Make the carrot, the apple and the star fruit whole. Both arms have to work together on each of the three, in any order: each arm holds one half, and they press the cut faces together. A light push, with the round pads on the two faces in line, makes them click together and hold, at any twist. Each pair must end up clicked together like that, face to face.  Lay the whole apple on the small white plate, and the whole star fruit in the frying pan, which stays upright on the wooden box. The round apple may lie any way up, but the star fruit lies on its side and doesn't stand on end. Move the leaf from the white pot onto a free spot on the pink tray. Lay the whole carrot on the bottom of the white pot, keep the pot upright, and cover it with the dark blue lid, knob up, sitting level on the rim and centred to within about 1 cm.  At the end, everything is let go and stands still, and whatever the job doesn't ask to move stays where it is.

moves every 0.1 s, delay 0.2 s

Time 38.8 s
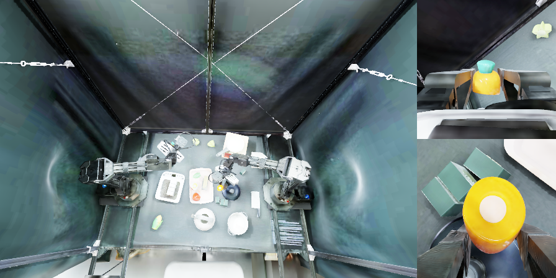C564 R520784306475577441434530568025 L448752363494563578424447537028

R471483499489500512500 L522489487514503493500
R471483502489501512500 L521493485512504494500
R466481503488501515500 L525493482513504490500
R472484504491502513500 L521495483511504493500
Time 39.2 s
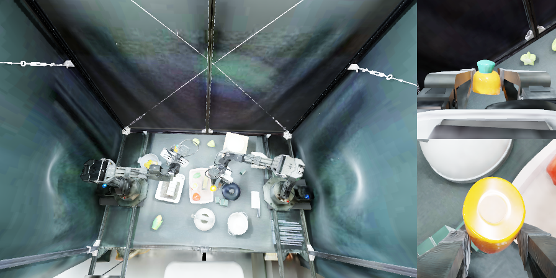C564 R509778303464561430427528562025 L457746357504547588417452529028

R470483506491502514500 L523494479511506492500
R466481509490502516500 L524492477512506489500
R471483508491502514500 L521495480510506491500
R471482511492504514500 L521495476509507491500
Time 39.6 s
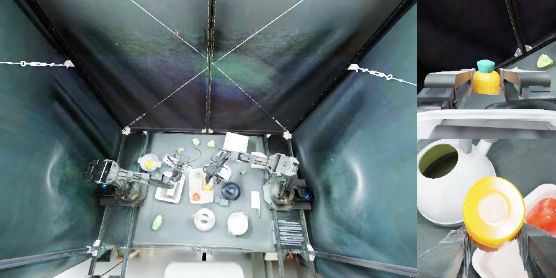C564 R501774303456550425423523560025 L464743351512537592413459528028

R468480514491504517500 L522493475510507488500
R474482512492503514500 L519495478509507491500
R473480515492504515500 L519495473508508490500
R471479518493506517500 L520495471508509488500
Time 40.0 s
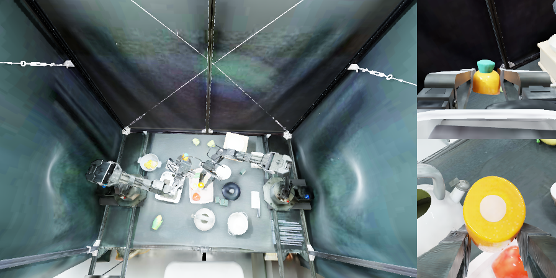C564 R490768305446532422421513560025 L472740342525524594410471532028

R476481516494505515500 L517496474507508491500
R480482515494504512500 L515497475506508492500
R483483514495504510500 L512498478506506492500
R485484515496504510500 L512499478505506492500
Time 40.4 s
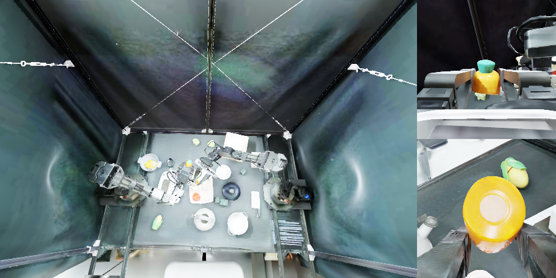C564 R482764308439517423422505563025 L478738333536514592410481539028

R487485513497503509500 L511499480505506494500
R491488512497502506500 L508500487504505496500
R495489509498502504500 L506503491503503497500
R497491508499501503500 L505507493503502498500
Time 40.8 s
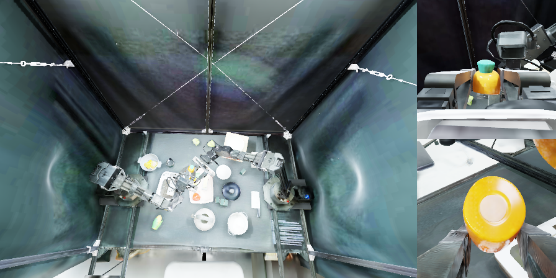C564 R477761310435510424424500565025 L481737326543507590411489543028

R498493507 L505508492503502499500
R498493507 L504507493503502499500
R498493506 L504508493503502499500
R498493507 L504508493503502499500
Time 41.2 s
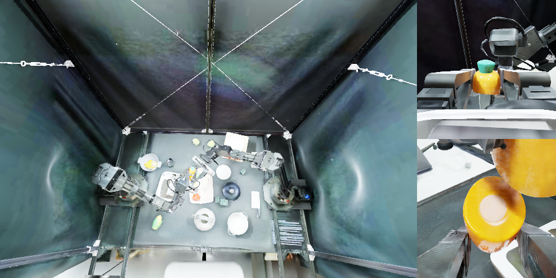C564 R477760311435508425424500565025 L482738324545505589411492545028

R498494506 L504507494503502500500
R498494507 L502503496
R498495505 L502502497
R498495504 L502502498
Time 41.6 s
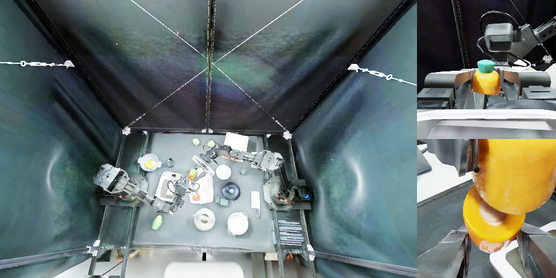C564 R477760312435508425424499565025 L483741322547503588412492547028

R499494504 L502502498
R499495504 L501501498
R499495504 L501501498
R499496503 L501501498
R499496504 L501501498
R498496504 L502501499
R499497503 L501501499
R499497503 L501501499
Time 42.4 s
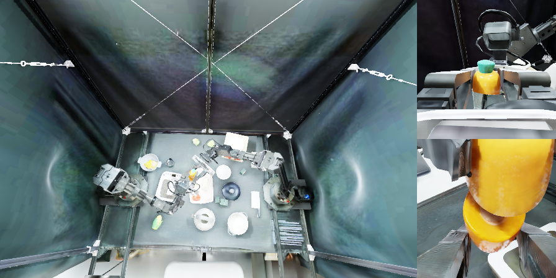C564 R476759312435507425425499566025 L483741322547503588412492547028

R499497502 L501501498
R499498502 L501501498
R499498502
R499498503
R499498502 L501501498
R499498502
R499498501
R499498502
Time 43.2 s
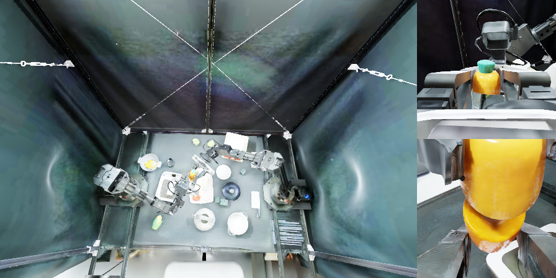C564 R476759312434507425425499566025 L483741322547502588412491547028

hold
R499498501
R501495502500500499490 L499503499500501501490
R503493503500499498490 L499505499499501502490
R503491504 L498507498
R503487505 L498507497
R503486503 L498507497499500501490
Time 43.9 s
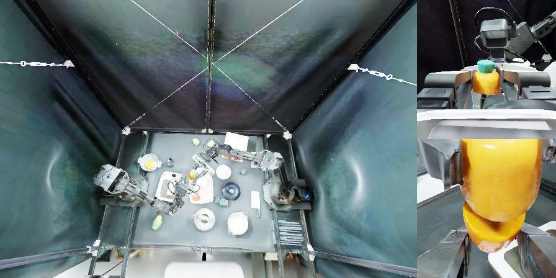C564 R477759313435508424424501565025 L483742322548502588413490548028

R504484504 L497507497
R504484504 L497507497
R504483504 L496508497
R505481506 L496510495
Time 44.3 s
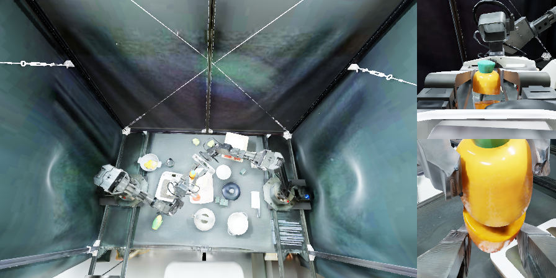C564 R477759313435509424424502565025 L483743321548502588413490548028

R505479508 L495510495
R505479507 L495509495
R504479507501501503490 L495509496499500503490
R504480507501501503490 L496509496499500503490
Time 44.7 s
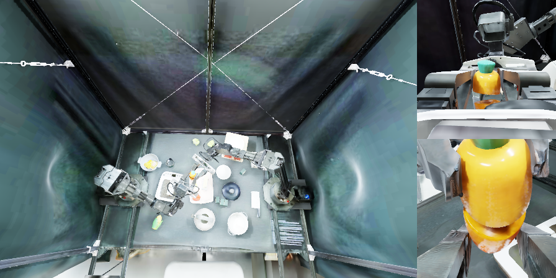C564 R478759313436510424424503565025 L483744320548501587413492548028

R504479507501501504490 L496509497499500503490
R503479508501501504490 L495509498499499503490
R503479508501501504490 L495509498499499503490
R503479508501501504490 L495509498499499504490
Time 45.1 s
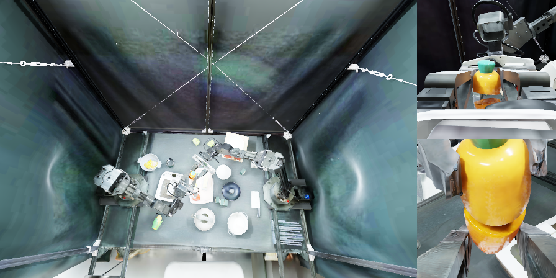C564 R478759313436510424423504564025 L483744320549500587413492549027

R504479507500501504490 L496509498499499504490
R503480508501501504490 L496509499498499503490
R503479507501501504490 L496510499498499504490
R504479507501501504490 L496510498498499504490
R503480508500501504490 L496509498498499503490
R503479509500501504490 L495509498498499503490
R503480508500501504490 L495509499499499504490
R500500500500500500490 L500500500500500500490
hold
R501498500 L499502500
R501498500 L499502499
R501497501 L498504500
R501497501 L497507498
R501496501 L497509497
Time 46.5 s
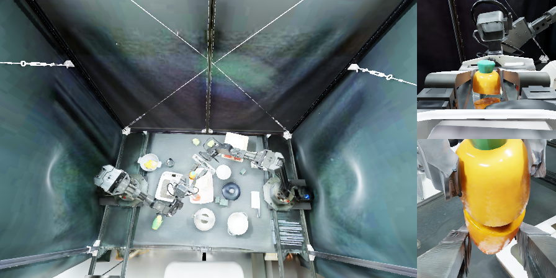C564 R478758313437511423423504564025 L483744320549500587413492549027

R502494502 L496511497
R502494503 L496512496
R502493504 L495513496
R502491504 L494514495
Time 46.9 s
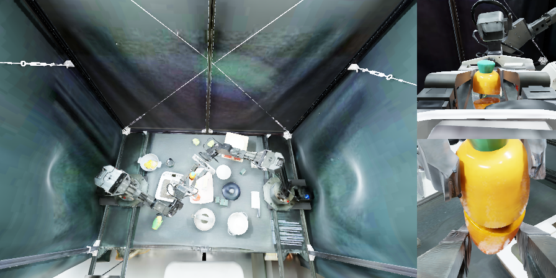C564 R478759313437511423423504564025 L483744319549498587413493549027

R503491505 L494513495
R503491505 L495511497499499503490
R502490506 L495511497499499504490
R503491506 L495510497499499504490
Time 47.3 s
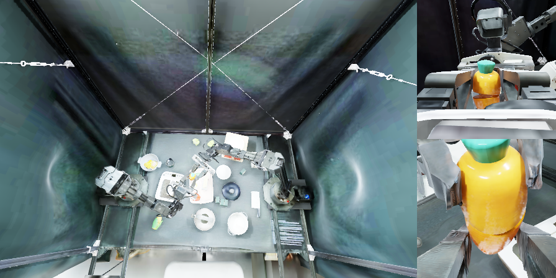C564 R478759312437512423423504564025 L482746318550498587413494549027

R502490506 L495511498499499504490
R502490507 L495510498499499503490
R502490506 L495510498499499504490
R502490506 L495510498498499504490
R503489506 L495510498498499504490
R502489506 L495510498498499504490
R502490506 L495510498498499504490
R502490506 L495509498499499504490
R502488506 L495509498498499504490
R502490506 L495510498498499504490
R502490507 L495510498498499504490
R502489507 L495510498498499504490
R502490507 L495509498499499504490
R502490506 L495510498498499504490
R502490506 L496510498499499504490
R502489507 L494512497499499504490
R503489507 L494515496498499504490
R503489507 L493516496498499504490
R502488507 L493515496498499504490
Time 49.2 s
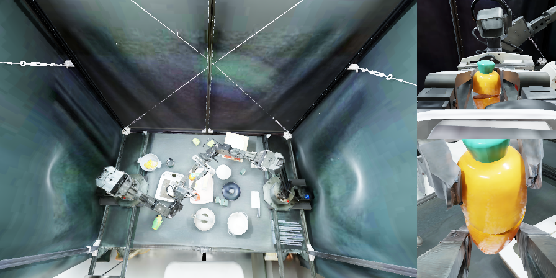C564 R478759312437512423423504563025 L482746318549497587413494549027

R502488507 L494515496498500505490
R502487508 L494515497499499505490
R502487508 L494514497499499505490
R502487508 L494514497498499505490
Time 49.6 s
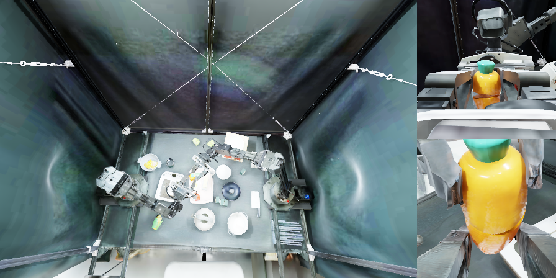C564 R478760312438513423423504563025 L482746318549496587413495549027

R502487508 L494514497498499505490
R502487508 L494514497498499505490
R502487508 L494514497498499505490
R502487508 L494514497498499505490
R502487508 L494513497498499505490
R502487508498501502490 L494514497498499505490
R502487508 L494513497498499505490
R502486508499501502490 L494514497498499505490
R502488507 L494514497498499505490
R502488509499501502490 L494514497498499505490
R502487508499501503490 L494513498498499505490
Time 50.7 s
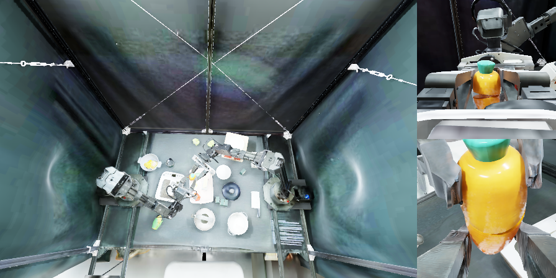C564 R478760312438513423423505563025 L482746318549496587413495549027

R502487508498501502490 L494514498498499505490
R502487508498501502490 L494514497498499505490
R502486508499501503490 L494513498498499505490
R502487508499501503490 L494513497498499505490
R502487508499501503490 L494514498498499505490
R502487507 L494513498498499505490
R502487508499501503490 L494513497498499505490
R502487508498501502490 L494514498498499505490
R501492506499501502504 L495509499498499505504
R499496505499501503500 L496505500498499505500
R500495504499501503500 L496505500498499505524
R500494505 L496505501498499504524
R501495505 L497503500499500503514
R501496503
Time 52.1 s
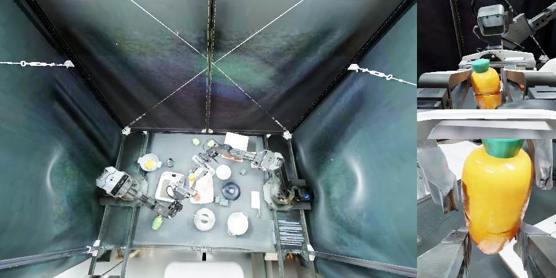C564 R478760312437512423423504564025 L481748318549499587413492549042

R501497501
R501496500
R501497500
R501497500 L492500487
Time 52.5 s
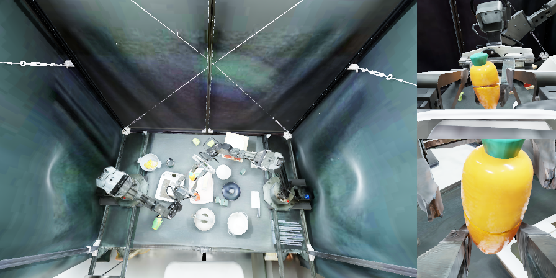C564 R478759313437511423423504564025 L481749318549499587413491549050

R500497500 L486500473
R501498500 L486501468499501499500
R501497500 L480500470
R501497500 L475501474
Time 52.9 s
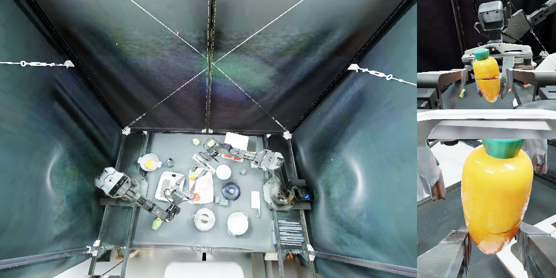C564 R478759313437511423423504564025 L478749312549500587413491549050

R501498500 L470501474
R505491487501496497500 L466501483
R509485474502492493500 L463500494
R510481468502491493500 L466500502
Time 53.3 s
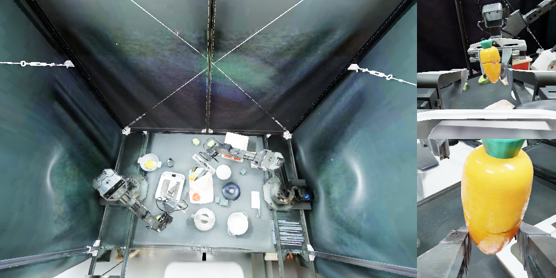C564 R478759313437511423423504564025 L469749303550500587414491550050

R512486461504489492500 L479500502
R514492458505488491500 L491500502
R514495461505489491500 L498501501
R516500461506489490500
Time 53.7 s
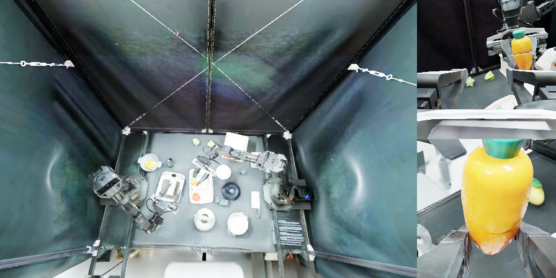C564 R481756305445517419419511557025 L460749302550501587414491550050

R518504462507489489500
R518505465507490491500
R520507465508490490500
R524510465508490489500
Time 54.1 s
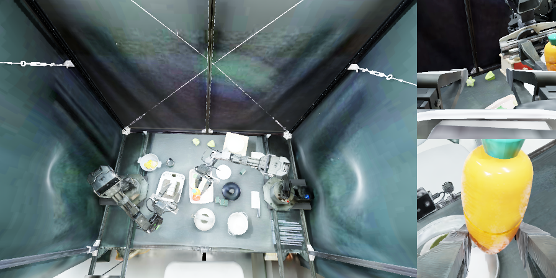C564 R487757293459529414414519548025 L459749302550501587414491550050

R522511469508491489500
R524513470509491489500
R527515470510491488500
R525513473509492490500
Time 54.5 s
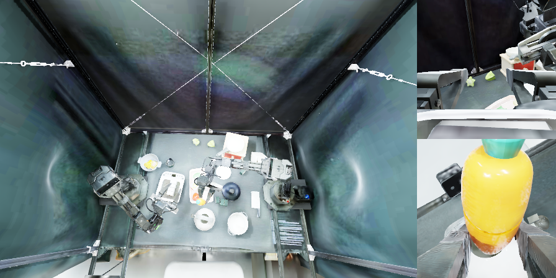C564 R495760281474543413412526539025 L459749302549500587413492549050

R526513473510492490500
R530515474512491489500
R525513478510492491500
R528514479511492491500
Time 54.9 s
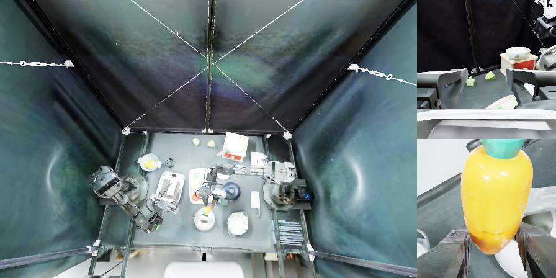C564 R503765273488555417412533535025 L459749302549500587413491549050

R532517480514492490500
R526513484511494492500
R528513485513493492500
R532515486516493491500
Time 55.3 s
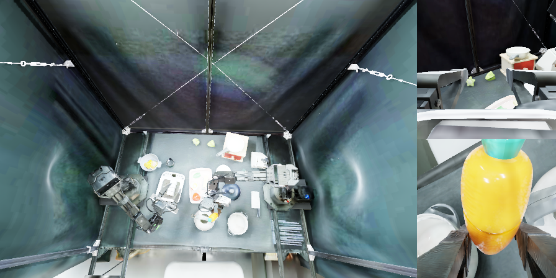C564 R511769267501565424413538532025 L459749302549500587413491549050

R537518487520492491500
R538517486521490493500
R536516491522491494500
R535515496522492495500
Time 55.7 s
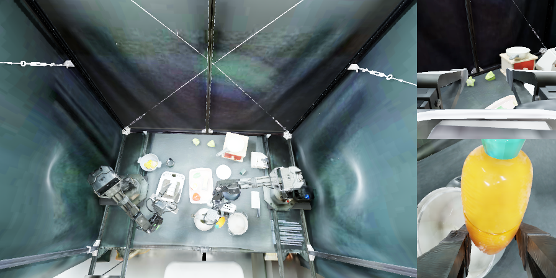C564 R521773262513577438415541533025 L459749302549500587413491549050

R533513499523493497500
R530512501523493499500
R527510503524493501500
R525509505524493502500
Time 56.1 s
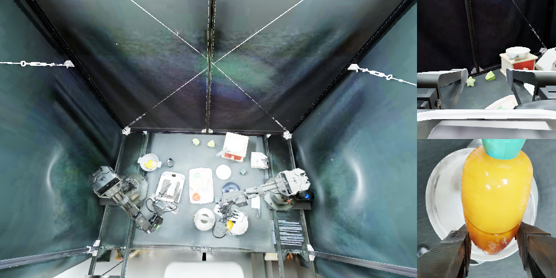C564 R534778260524590465414537536025 L459749302549500587413491549050

R521508507523493505500
R518506509523494507500
R514506509522494509500
R511505508521494510500
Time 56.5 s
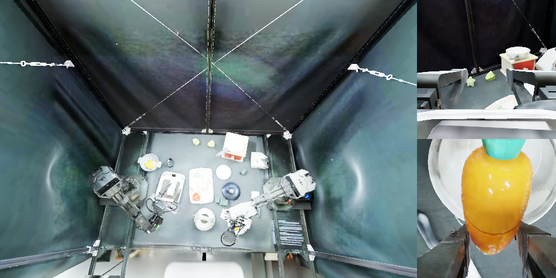C564 R543780262522597492411523539025 L459749302549500587413491549050

R506509506515495508500
R503512504509497505500
R501513503505498503500
R500512503504499503500
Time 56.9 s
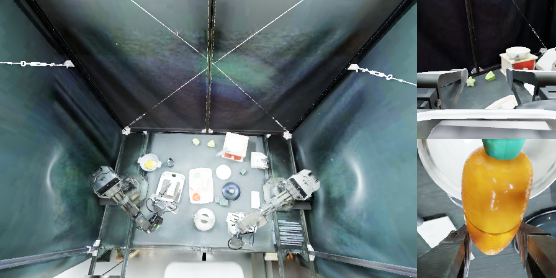C564 R546781265513598513407507537025 L459749302549500587413491549050

R501512501504498502500
R501512500504498502500
R501513501504498501500
R501512500503499501500
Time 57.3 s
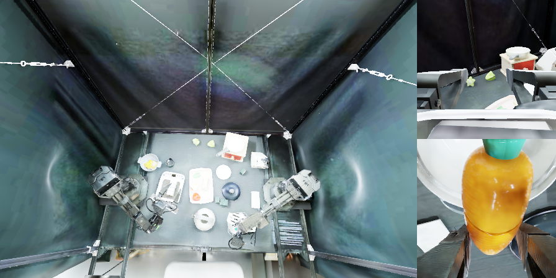C564 R546784265509598517407503537025 L459749302549500587413491549050

R500509500
R500507501
R501507501503499500500
R501506500
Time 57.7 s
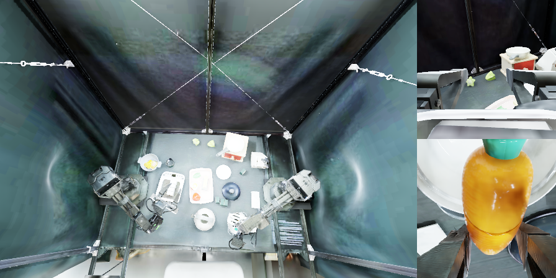C564 R546785265508598518407501537025 L459749302549500587413491549050

R500506500
R500506500
R500507501
R501507500
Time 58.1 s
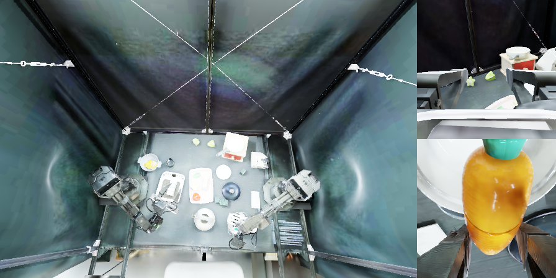C564 R546785265508598518407500537025 L459749302549500587413491549050

R501506500
R501506500
R500506500
R501506500
R501506500
R500506500
R501506500
R501506499
R501506500
R500506500
R501506501
R501521501504498496500
R502533501505497492500
R502529501504497493500
R502527501503498495500
R502526502503498497500
R502527502503498497500
